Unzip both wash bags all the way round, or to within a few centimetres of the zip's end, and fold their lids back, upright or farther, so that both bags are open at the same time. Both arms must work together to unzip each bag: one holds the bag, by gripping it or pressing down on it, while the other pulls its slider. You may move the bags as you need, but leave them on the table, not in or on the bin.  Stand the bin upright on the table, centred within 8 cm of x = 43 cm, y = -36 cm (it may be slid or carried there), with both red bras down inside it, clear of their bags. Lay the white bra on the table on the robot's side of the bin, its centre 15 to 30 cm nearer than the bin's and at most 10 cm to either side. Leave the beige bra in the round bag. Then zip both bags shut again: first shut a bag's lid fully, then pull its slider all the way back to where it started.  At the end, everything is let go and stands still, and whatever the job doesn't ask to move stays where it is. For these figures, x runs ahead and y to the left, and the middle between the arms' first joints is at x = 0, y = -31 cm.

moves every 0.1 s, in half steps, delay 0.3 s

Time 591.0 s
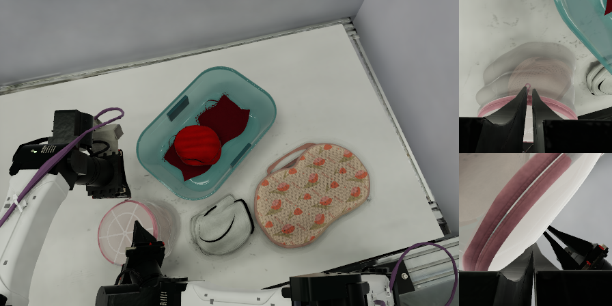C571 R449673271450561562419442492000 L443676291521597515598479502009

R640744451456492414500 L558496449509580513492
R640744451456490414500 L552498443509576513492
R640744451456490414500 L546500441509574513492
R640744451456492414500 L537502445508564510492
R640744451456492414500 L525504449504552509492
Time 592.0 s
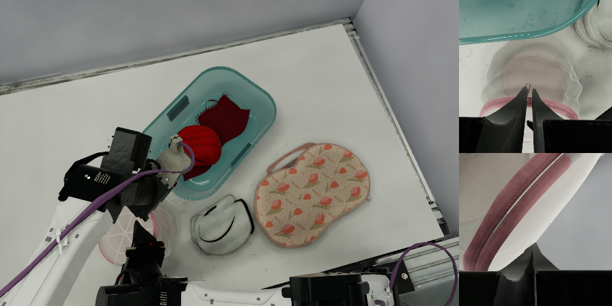C571 R449673271450561562419442492000 L460673283522596516570496429009

R640744451456492414500 L499508471493506504492
R640744451456492414500 L499508471493506504492
R640744451456492414500 L499508473493506504492
R603672460467494436500 L499508473493506504492
R563600471478496457500 L499508473493506504492
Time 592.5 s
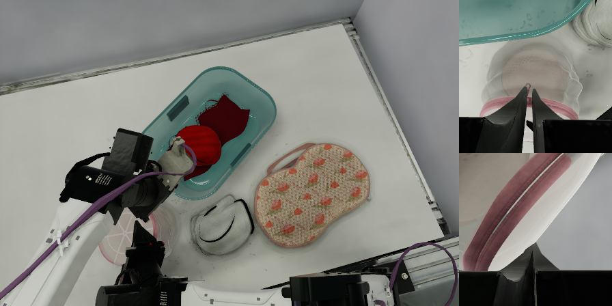C571 R449673271450561562419442492000 L460673283522596516569496427009

R526530480489498479500 L499508473493506504492
R488460491500500500500 L499508473493506504492
R499426481 L499502479495504505492
R507396473 L498498483495502503492
R546398474 L499492487497502503492
R582398479 L498488491498500501492
R563418489495498513500 L497486495
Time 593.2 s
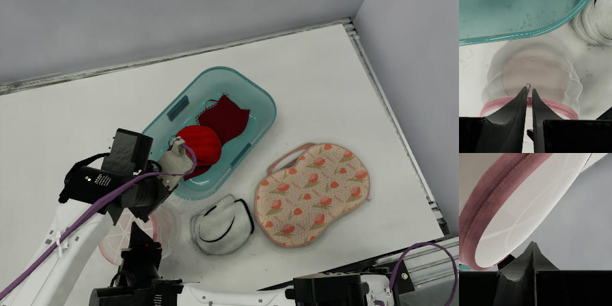C571 R448669270452563561417444492000 L460672283522596516568496427009

R532452496493492519500 L499484498500500500492
R493494496492486523500 L499488496
R471526493490480522500 L501494496
R461526490490476524500 L501496496
R452510494488476532500 L501496496
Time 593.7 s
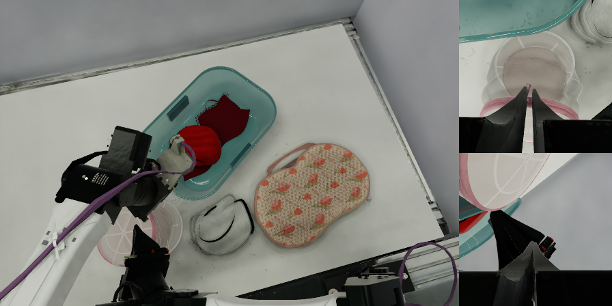C571 R455654267448561560419442490000 L460670283522596516568496427009

R450504493487476534500 L490496506498480500492
R449506491487474534500 L480496515498460500492
R449508489487472534500 L462496527499432498492
R449512489489472534500 L448498534496410499492
R449516489490472532500 L436500531494398499492
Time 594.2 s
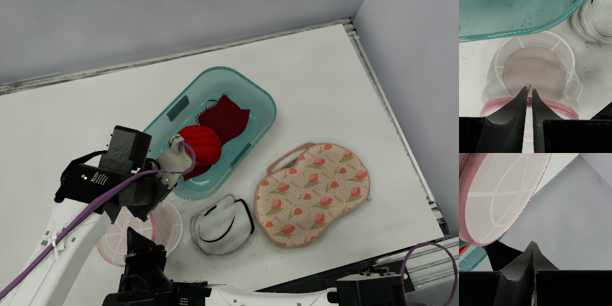C571 R450660267437558552427434485000 L460670283522596516568496427009

R449520489490472531500 L429500527494392500492
R458520487489476526500 L426500516494390500492
R466516487490478522500 L424500507493388502492
R478508488494484517500 L424500499495388505492
R486506488495488513500 L424500491495388505492
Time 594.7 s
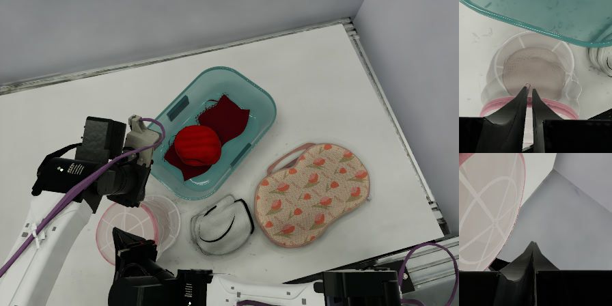C571 R441662266422548540441422480000 L451669289516596524595492469009

R494508490496490509500 L425500479497388505492
R500512494496492507500 L424500466495388505492
R501516494497494505500 L422498449494386507492
R503516497497494503500 L425496440494386509492
R503512497498496501500 L431496429491386510492
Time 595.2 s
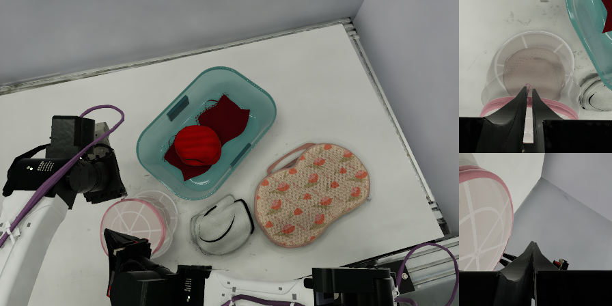C571 R437661266417543535448417478000 L440670290504596527595488530009

R499504498 L438494420491388510492
L446494414491388510492
L451494407491386512492
L461494403489386512492
R502504500 L467494401489386512492
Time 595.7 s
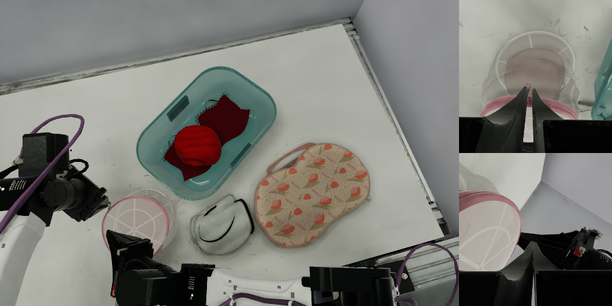C571 R437663265415542532450416478000 L430670283491597522559488580009

R502504500 L475494405491392512492
R502504500 L480494408491398512492
R502504500 L483494419491414512492
L487494431493428513492
L486494449493452513492
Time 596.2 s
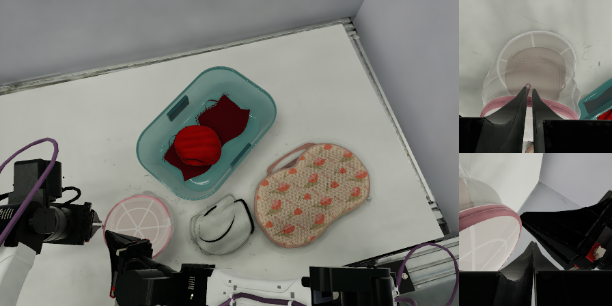C571 R437663265415542532451416478000 L428670270482598508502492600009

L484494459495468513492
L484494467495482513492
L485494471495490513492
R502520500 L485494471495494513492
R502538500 L485494471495494513492
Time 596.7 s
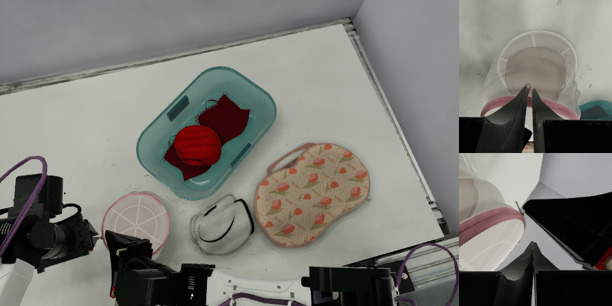C571 R437663265415542532451416478000 L427670264482598500469494595009

R500554500 L486496474495496513492
R498560500 L490498483496498509492
R500556498498500501500 L495502495499500506492
R511576497496500491500
R530620495493500471500 L503502497
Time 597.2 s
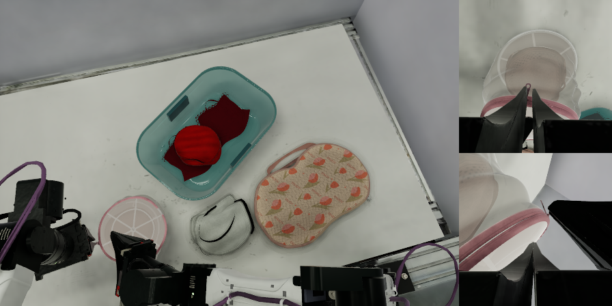C571 R437669265415543532449417477000 L426670261477597497465494594009

R550662492490500452500 L503502497
R575702490486500434500 L505508497
R597738485484500417500 L507514498
R626774485480500402500 L506518500
R653808481477500387500 L506520500
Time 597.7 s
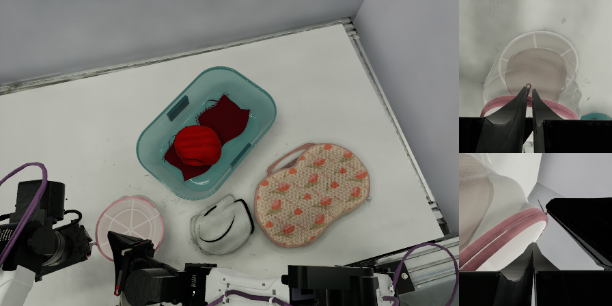C571 R436669265412536532456413477000 L425670260475597497464494593009

R685836477473502371500 L506514500
R715862474470504358500 L506508500
R715856474471504361500 L506504500
R715852474471504361500 L508500500
R715850474471504361500 L508500500
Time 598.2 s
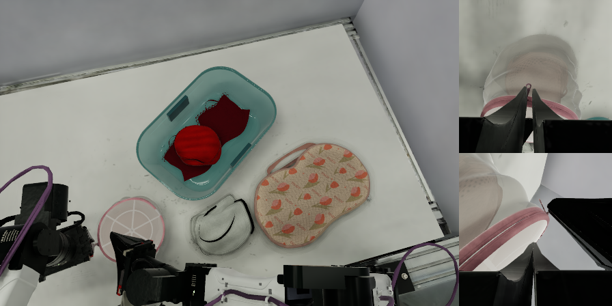C571 R436672265413538531454414477000 L425673260475597497464493593009

R715850474471504361500 L506500500
R715850474471504361500 L506500500
R715852474471504361500 L506500500
R715852474471504361500 L506500500
R715850474471504361500 L504500501
R715850474471504361500 L499500510505510497492
R715852474471504361500 L495502519511518499492
R715850476471504361500 L493500537507532498492
R715850474471504361500 L491500551502542499492
R715850476471504361500 L493498566496556499492
R715850474471504361500 L497498578490566498492
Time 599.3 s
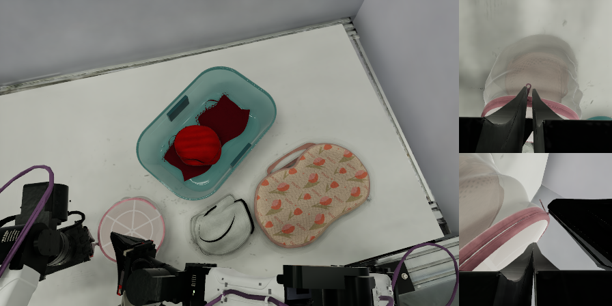C571 R436673265413539531454414477000 L424673261474597498468493594009

R715850474471504361500 L504500582490572498492
R715850474471504361500 L510502583490576498492
R715850474471504361500 L519504581490578498492
R715850474471504361500 L525506581490578498492
R715850474471504361500 L534508577489580495492
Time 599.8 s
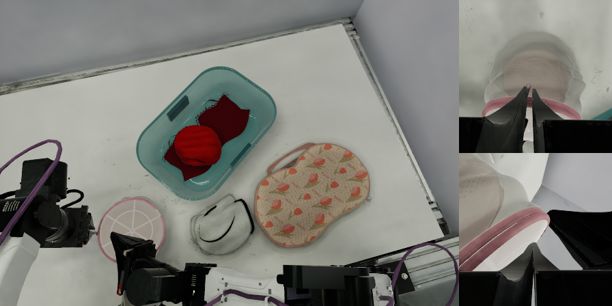C571 R436673265413539531454414477000 L423673269474596499502502600009

R715850474471504361500 L541510574489578495492
R715850474471504361500 L549512568487578495492
R715850474471504361500 L554514563487578493492
R715850474471504361500 L560516555485578492492
R713850474471504361500 L564518547485576492492
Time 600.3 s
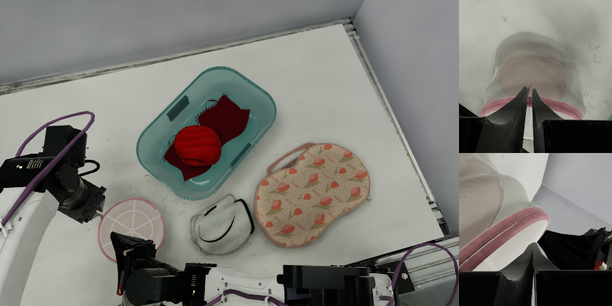C571 R436673265413539531454414477000 L426673280471596500548514586009

R715850474471504361500 L568520540484576492492
R713850474471504361500 L570520532482574491492
R713850476471504363500 L572522525479574493492
R713850474471504363500 L574522517479572493492
R713850474471504363500 L575522507479572493492
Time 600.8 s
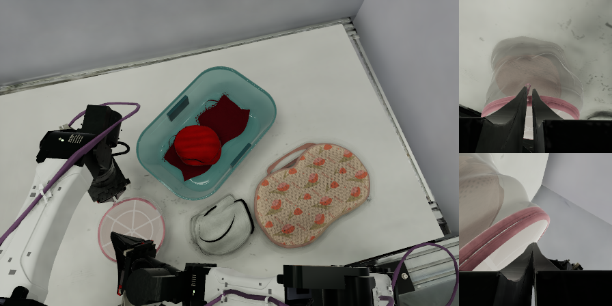C571 R436673265413539531454414477000 L434674289471596503583524550009

R713850474471504363500 L575522498477572494492
R713850476471504363500 L570522493477566494492
R713850476471504363500 L563522487477562494492
R713850476471504363500 L558520482479556495492
R713850476471504363500 L553518478479552495492
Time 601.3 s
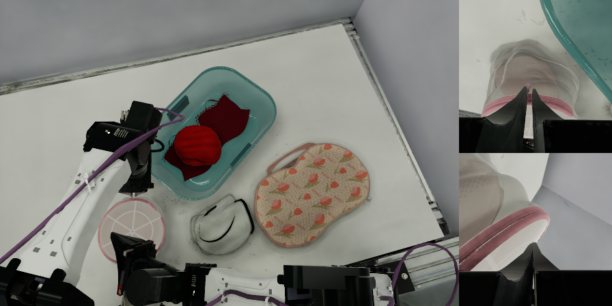C571 R436673265413539531453415477000 L444677292471596506596528507009

R713850476471504363500 L550518474479552495492
R713850476471504363500 L549518469479552495492
R713850476471504363500 L546518466479552495492
R713850476471504363500 L542516463480552497492
R713850476471504363500 L537516460480550497492
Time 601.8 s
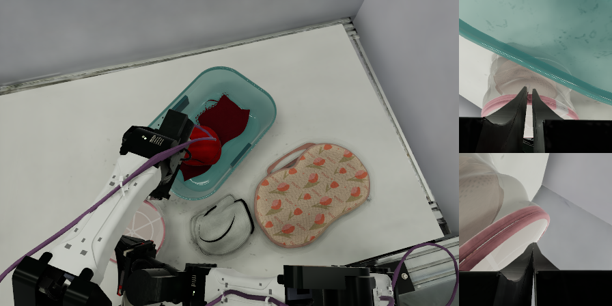C571 R436673265413539531453415477000 L455679290472596506588528462009

R713850476471504363500 L533514459483548496492
R713850476471504363500 L524510461485540494492
R713850476471504363500 L519508468487530495492
R713850476471504363500 L508504475491514494492
R713850476471504363500 L504504483493506494492
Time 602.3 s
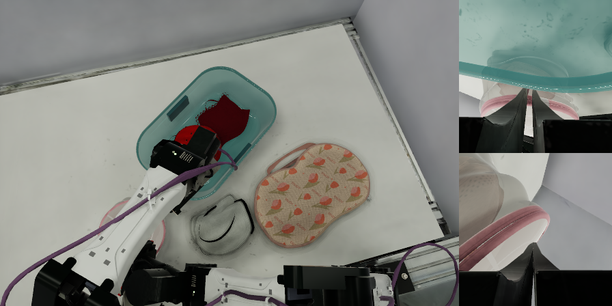C571 R436673265413539531453415477000 L462682285472596505567523430009

R713850476471504363500 L504504484495502495492
R712850478471504363500 L502504486495498495492
R713850476471504363500 L502504486495498495492
R712850478471504363500 L502504486497498495492
R712850478471504363500 L502504486497498495492
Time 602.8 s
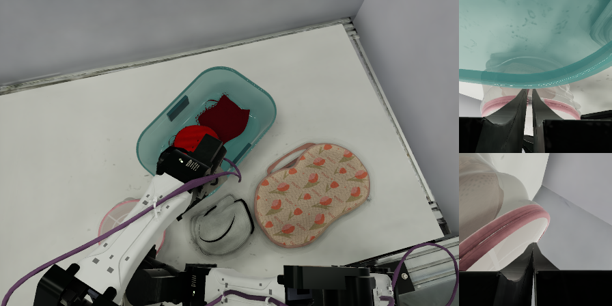C571 R436673264413539531453415477000 L464682283473596505560521423009

R712850478471504363500 L501504488497496495492
R714850478471504363500 L501504490497494497492
R714850478471504363500 L501504490496494499492
R714850478471504363500 L500504492496494499492
R714850478471504363500 L500502494496494499522
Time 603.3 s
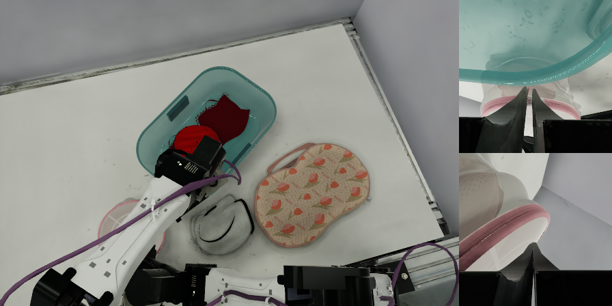C571 R436673264413539531453415477000 L464682282475597506559520422009

R714850478471504363500 L499502496498496500522
R714850478471504363500 L499500498500498500520
R714850478471504363500 L494496517509500504500
R682784482478504385500 L493494521511502505500
R652718487482504409500 L494494523511502505500
R618650491486502433500 L494494523511502505500
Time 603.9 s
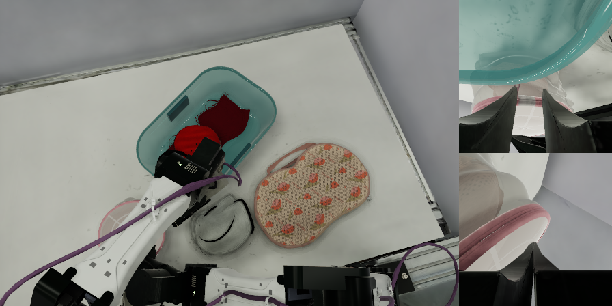C571 R436673264413539531453415477000 L465683279477597501560515421030

R580586495490502456500 L494492525513502505500
R531522500497502481500 L506480533515502506500
R493456504500500506500 L516468541515502508500
R525426500 L526422546517498506530
R560402499 L531384549518492503530
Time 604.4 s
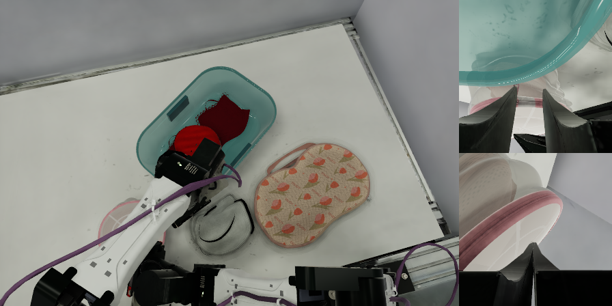C571 R441673264415542531450416478000 L465683278478597500560513421030

R594394497 L470382544519462497521
R608382497 L403398533518436492500
R617400509478520507540 L346418523517414490500
R630436523456540503540 L319408528524402487500
R643470536436558500533 L327396532533404486500
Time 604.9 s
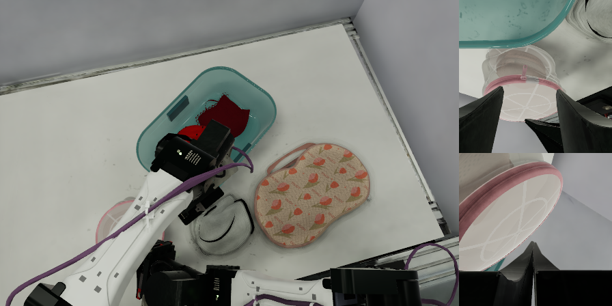C571 R450664264415543531449417477000 L470667282483598504566514426060

R656490546428572498500 L341394532535408484500
R665498548426580500500 L355402535539414485500
R672502546426584500500 L357412534540418488500
R673502544427588504500 L382426528537434493500
R673498542431590505500 L404434527536448497500
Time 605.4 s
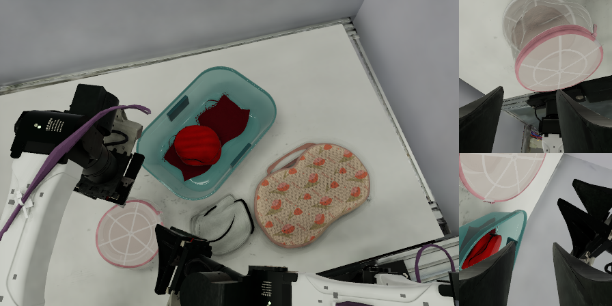C571 R472652267421549537451414510041 L438653284494600501597506478060

R670490539434592510500 L440450524528468503500
R665480534439594513500 L465464522521484507500
R651468530446592517500 L478472523518492511500
R643464524451590521500 L478474523517496513500
R618468516460576519500 L476474523517496513500
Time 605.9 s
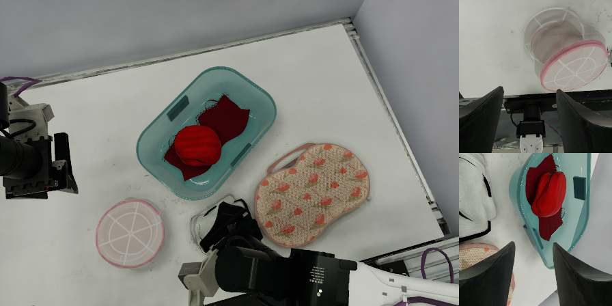C571 R502654276443567548470429564041 L420644285501599512599497517060

R597472506467562516500 L474474522517496515500
R559474496478538513500 L474476522515496514500
R529474491487522511500 L479484517512498511500
R511472490493510511500 L484492514508498508500
R503468495498506510500 L489500510505500505500
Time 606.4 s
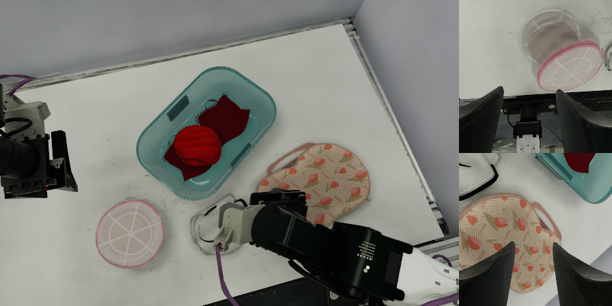C571 R525652283464577553510447584041 L420642286501599515598496518060

R501464496499506510500 L492502508
R499464498501506511500 L497504505
R498466500501504511500 L500504502
R502480500502502507500 L500504500
R502492499 L500504498
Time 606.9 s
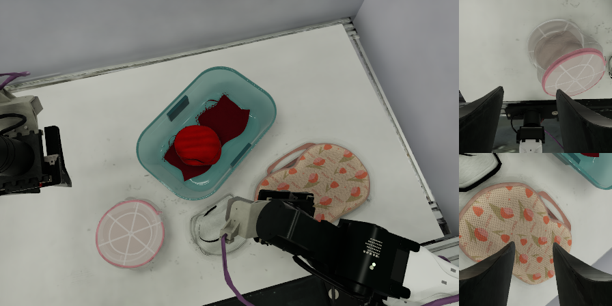C571 R527652282466579551515451586041 L418640288496598519598500519060

R502502500 L501504496
L501504496
L501504496
L501504496
L501502496
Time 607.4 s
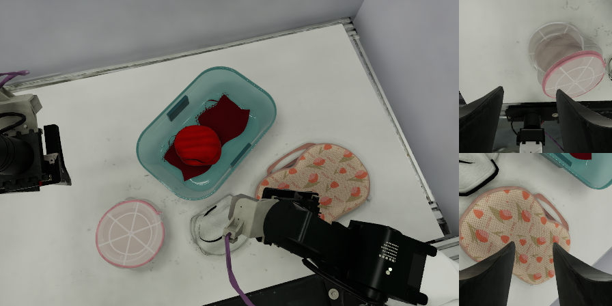C571 R527649282463577552519451585041 L418640288496598520598500519060

hold
hold
hold
hold
hold
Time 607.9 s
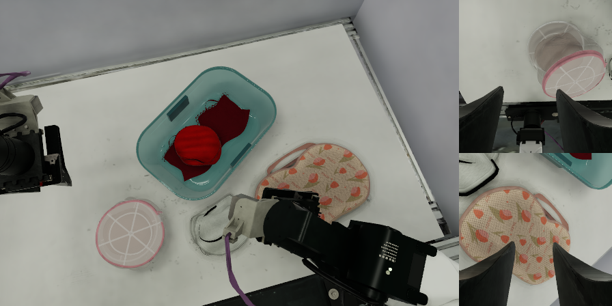C571 R527649282463577552519451585041 L418640288496598519598500519060

hold
hold
hold
hold
hold
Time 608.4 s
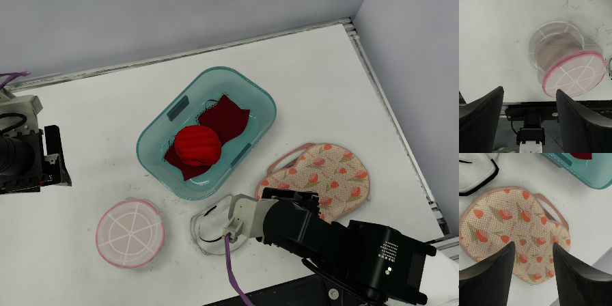C571 R527649282463577552519451585041 L418641288496598519598500519060

hold
hold
hold
hold
hold
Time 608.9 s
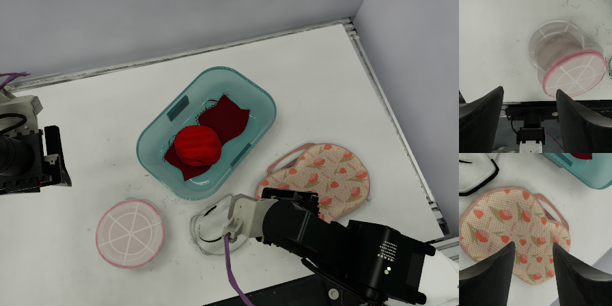C571 R527649282464577552519451585041 L418640288496598519598500519060

done
